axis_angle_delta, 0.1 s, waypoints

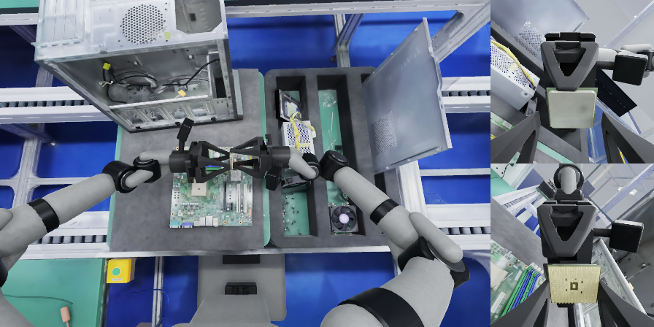R 420 -7 160, 0 100 0, 70 0 72, 39. L 412 13 157, 0 -100 -1, -72 -1 70, 53. Base. Camera 260 -39 770, 23 1 -97, -1 -100 -1

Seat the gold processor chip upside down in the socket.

right position: 0.1 -0.1 0.0; rotation: -0.57 0.72 0.38 0.3; gripper: 3.5
left rotation: 0.00 0.51 -0.86 0.1; gripper: 3.8
base: 0.0 0.0 0.0
